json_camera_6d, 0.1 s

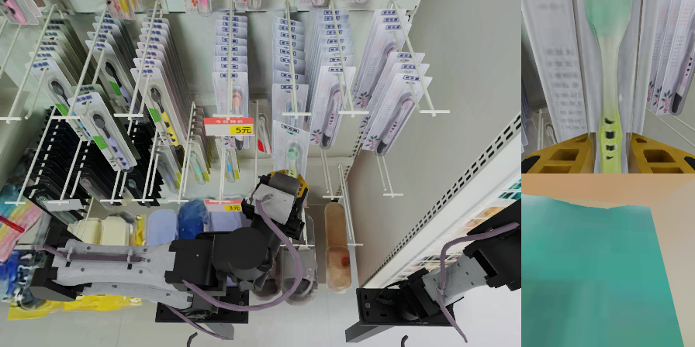R 605 -77 700, 3 -44 90, 100 4 -2, 94. L 52 9 626, 41 -81 43, 91 34 -22, 18. Camera 1371, -2 -49 -87
{"right": {"position": [0.605, -0.077, 0.700], "rotation": [0.023, -0.897, -0.442, 0.999, 0.035, -0.020], "gripper": 0.094}, "left": {"position": [0.052, 0.009, 0.626], "rotation": [-0.034, -0.486, -0.874, 0.914, 0.339, -0.224], "gripper": 0.018}}

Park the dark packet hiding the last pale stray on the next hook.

{"right": {"position": [0.605, -0.077, 0.700], "rotation": [0.022, -0.897, -0.442, 0.999, 0.034, -0.020], "gripper": 0.094}, "left": {"position": [0.061, 0.004, 0.642], "rotation": [-0.006, -0.486, -0.874, 0.922, 0.336, -0.193], "gripper": 0.000}}
